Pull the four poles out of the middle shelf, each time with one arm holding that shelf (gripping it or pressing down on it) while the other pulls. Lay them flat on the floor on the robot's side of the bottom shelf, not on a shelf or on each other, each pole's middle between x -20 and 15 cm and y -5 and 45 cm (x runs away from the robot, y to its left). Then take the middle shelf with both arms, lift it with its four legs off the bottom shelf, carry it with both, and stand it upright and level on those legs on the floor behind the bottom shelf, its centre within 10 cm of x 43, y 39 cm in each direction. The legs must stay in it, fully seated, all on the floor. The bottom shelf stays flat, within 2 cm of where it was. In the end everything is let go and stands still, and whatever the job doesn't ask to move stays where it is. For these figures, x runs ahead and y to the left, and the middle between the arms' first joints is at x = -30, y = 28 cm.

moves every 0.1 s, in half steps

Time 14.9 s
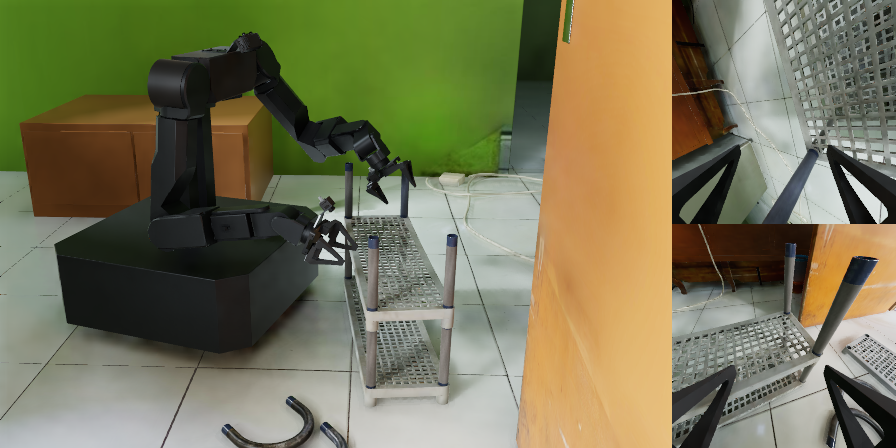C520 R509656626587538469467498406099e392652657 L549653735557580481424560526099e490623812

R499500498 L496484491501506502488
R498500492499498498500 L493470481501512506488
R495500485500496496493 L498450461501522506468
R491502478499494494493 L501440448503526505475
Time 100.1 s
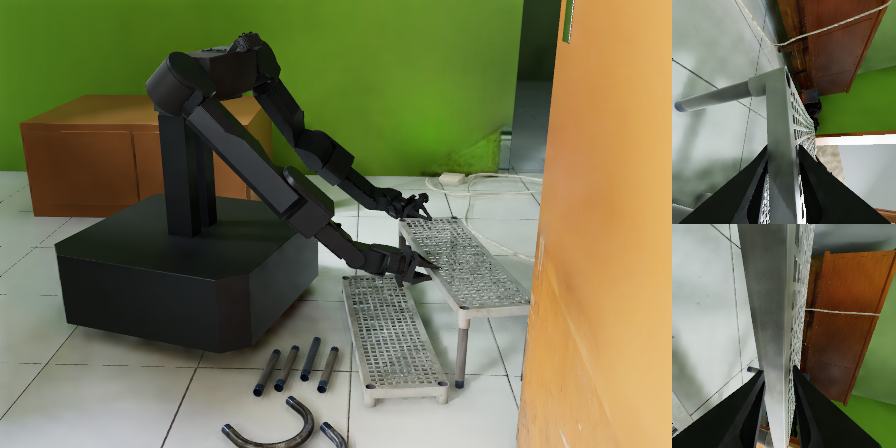C520 R569690678596528510528404505029e474621662 L577690774572523434498406465033e485630807

R491518487500506504490 L499508485
R491518487500506504490 L499508485
R491518487499506503490 L499508485
R492516488 L497506490
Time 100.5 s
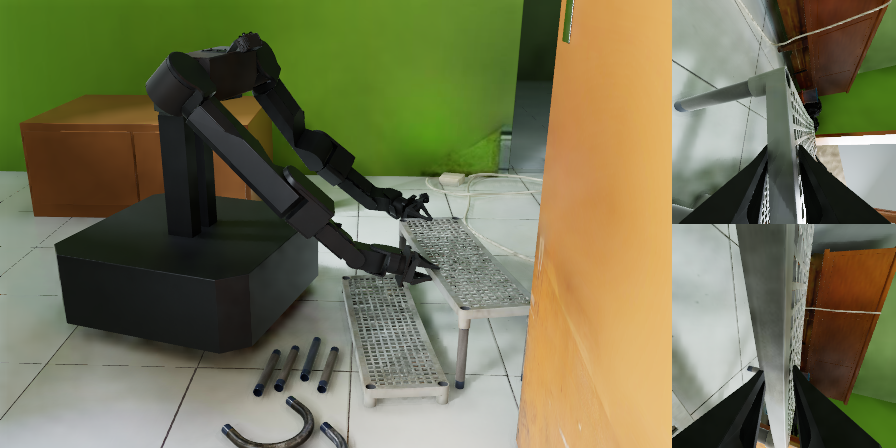C520 R569690677596528509528404504029e474621662 L577690773572523434498406465033e486630807

R495512489 L497506495
R494508492 L497504495
R495508494 L497504495
R496508496 L497504499
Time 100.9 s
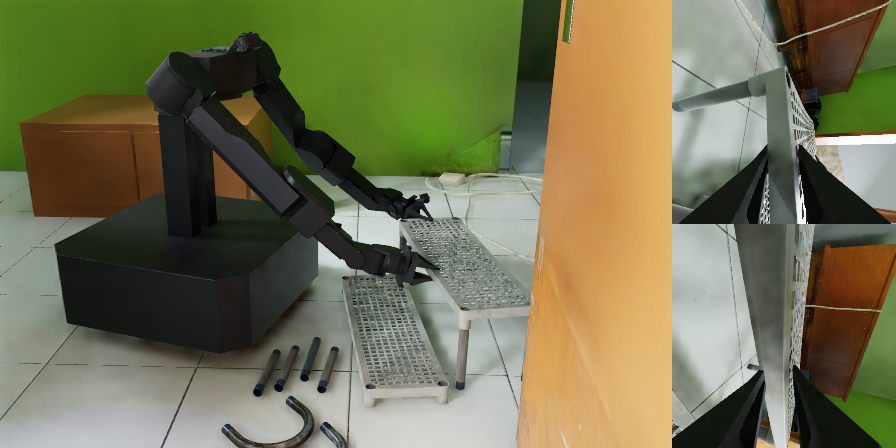C520 R569690676596527507527404504029e474621663 L577690773572523434498406465033e486630806

R496508496
R496506496
R496506497
R496506497
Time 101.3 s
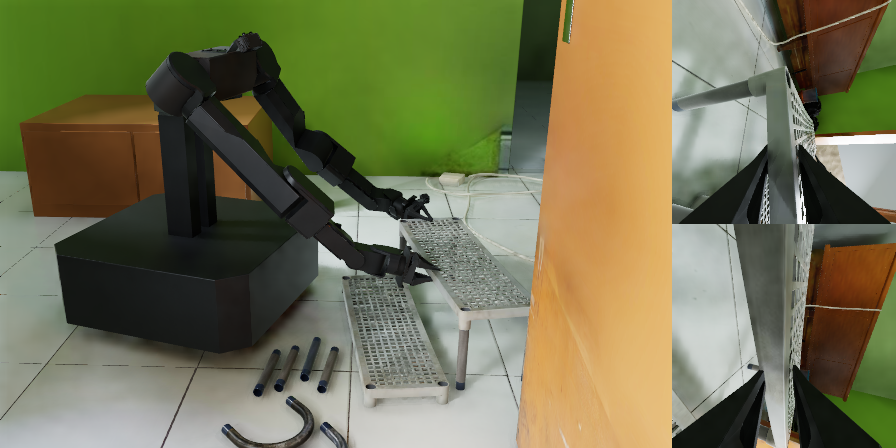C520 R569690676596527507527404504029e474621663 L577690772571523434498406465033e486630806

R497506499
R496506497
R496506497
R497506499
R497504499
R495506498499500503534e499500494 L498502501500500500530
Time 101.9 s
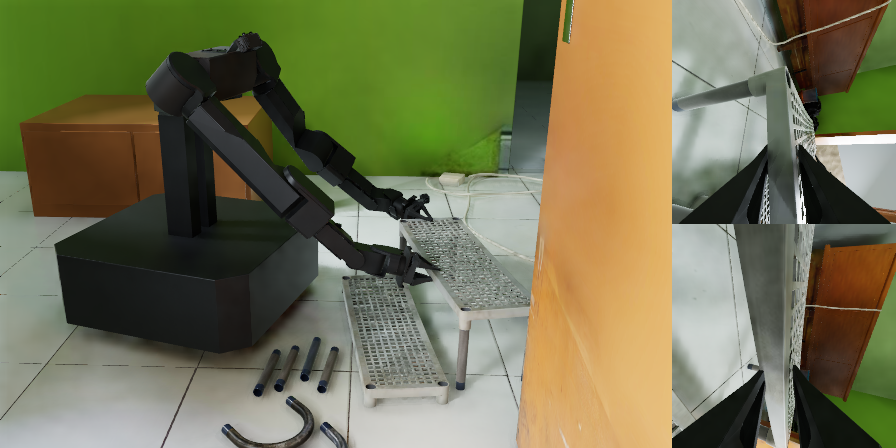C520 R569691675596528506528404503033e474621663 L577690773572523434498406465036e486630806

R496506500499498503534 L498502501500500500530
R499498503499494498524 L499498498500500500522
R506488521503496496506 L503490492499502498505
R508488534 L500490491
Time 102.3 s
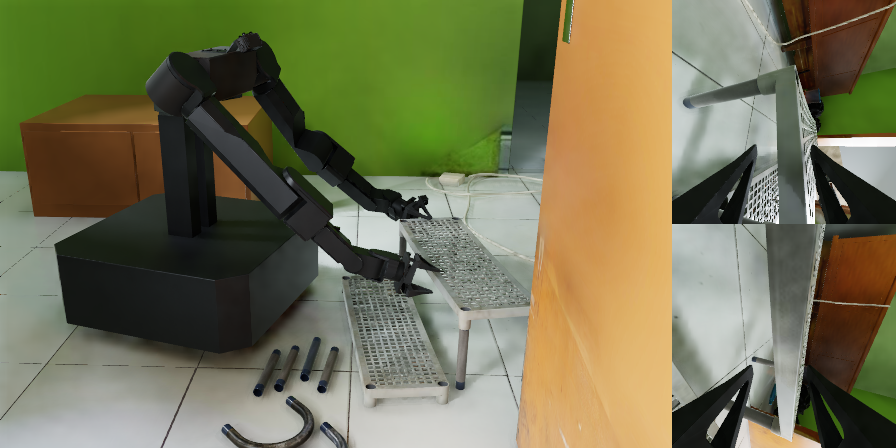C520 R568693671595530504530405505060e473621661 L577692774572525435500407464061e486630806

R507488537504494498500 L502492490
R505490524 L504492494
R490488512 L492492506
R474488502 L481490516
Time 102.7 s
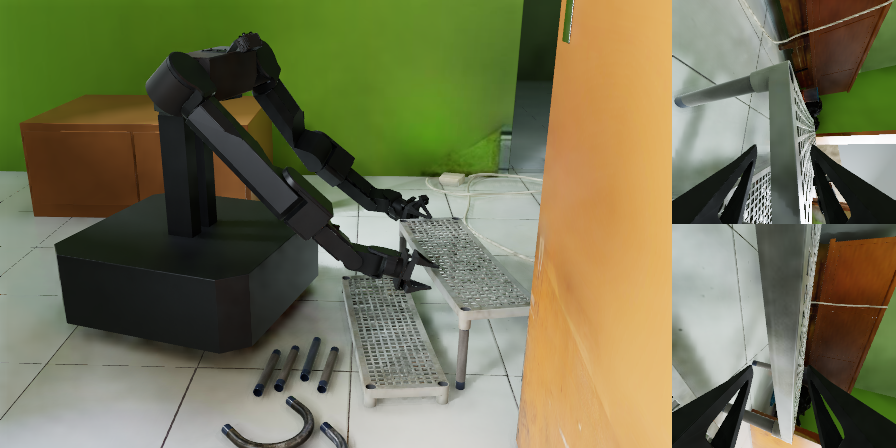C520 R566692676595530505529404503060e473621659 L575691772571524433499406465061e484630808

R453480495 L462484537
R444470486 L455476558
R436456501502494499500 L454458561
R433450513504492500500 L457446553
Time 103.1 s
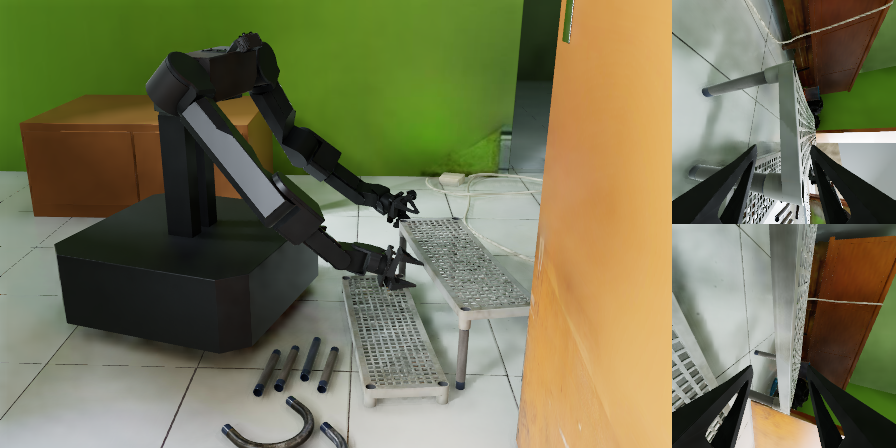C520 R555688672595530503530405504060e468618639 L566688781571526434501407465061e473629820

R443440520506492499500 L466434539
R453434508504494498500 L471428532
R473454504 L488446517e464486531
R492478502 L500470504e481500507
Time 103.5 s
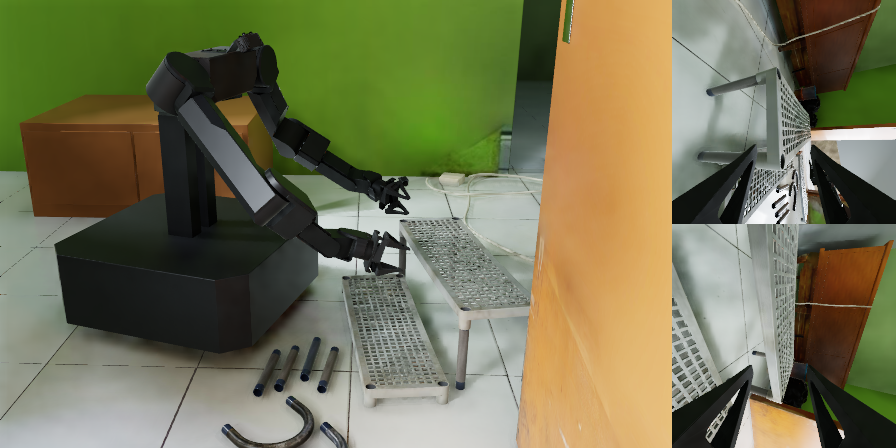C520 R547679674595529507529404503060e466613628 L560679788571525434500407464061e464625830

R499496498 L507488501
R500498496 L503498492
R499498494 L504498494
R500498496 L503498496
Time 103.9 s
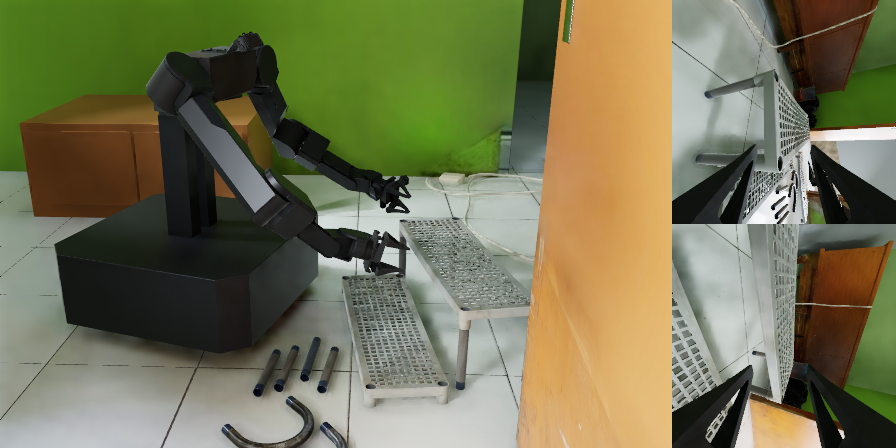C520 R547679674595529507529404503060e466613628 L561678787571525434499407464061e464625829

R501496497
R502496495
R502496495
R501498493
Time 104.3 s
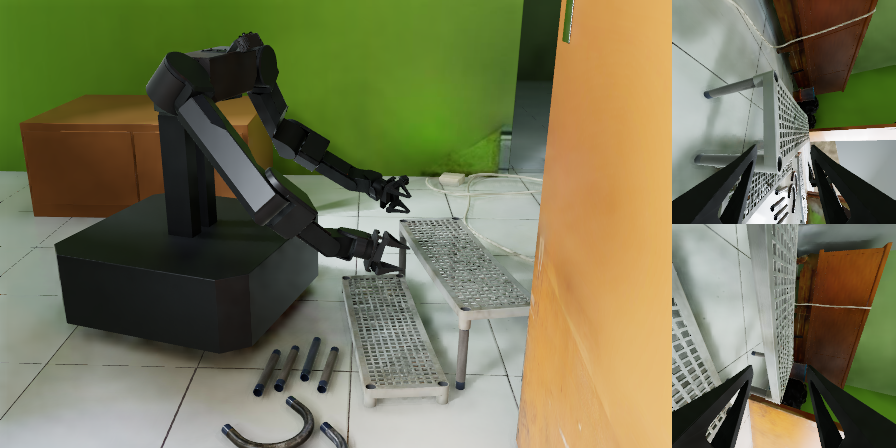C520 R547678674595529507529404503060e466613628 L561678787571524434499406465061e463625829

R500500496
hold
hold
hold
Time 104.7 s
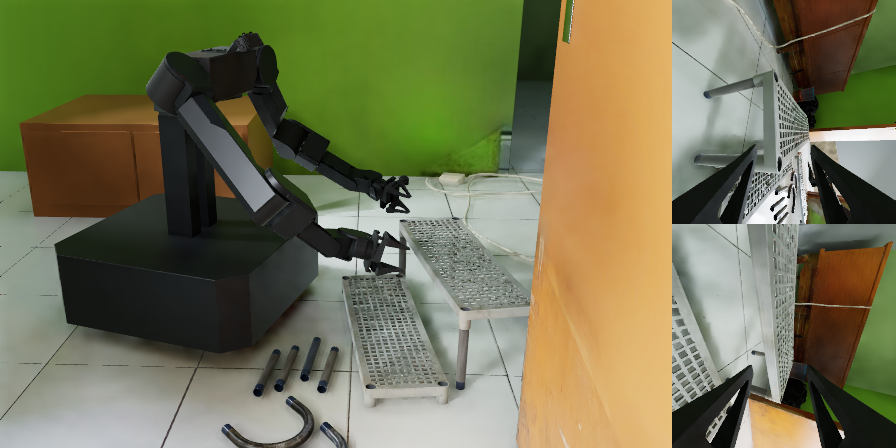C520 R547678673595529507529404503060e466612628 L561678787571524434499406465061e463625829

hold
hold
hold
hold
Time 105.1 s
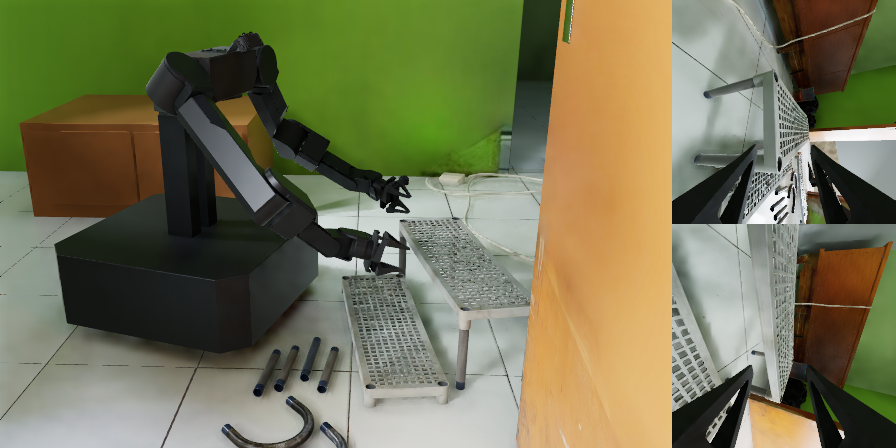C520 R547678673595529507529404503060e466612628 L561678787571524434499406465061e463625829

hold
hold
hold
hold
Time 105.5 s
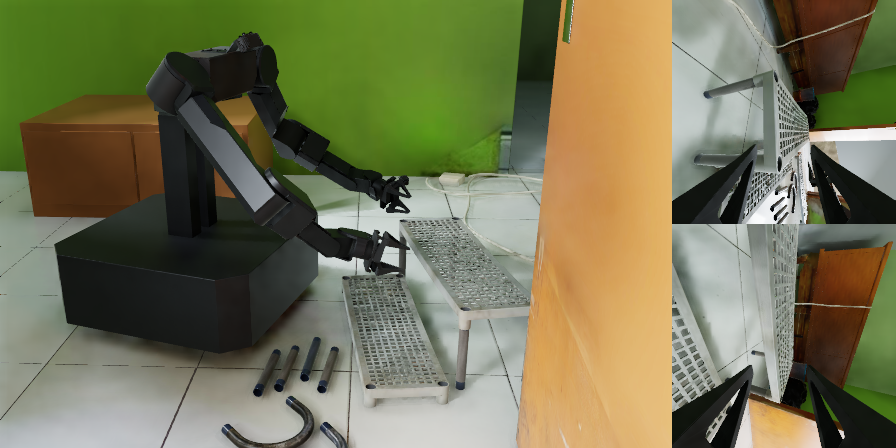C520 R547678673595529507529404503060e466612628 L561678787571524434499406465061e463625829

hold
hold
hold
hold
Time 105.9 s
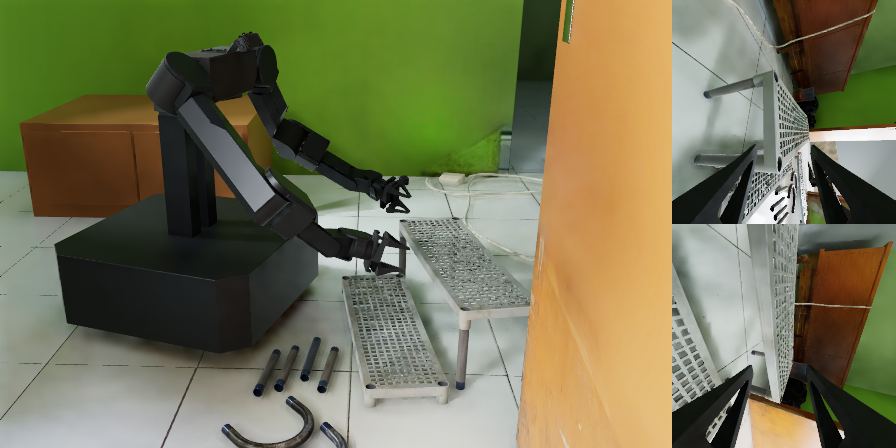C520 R547678673595529507529404503060e466612628 L561678787571524434499406465061e463625829

done
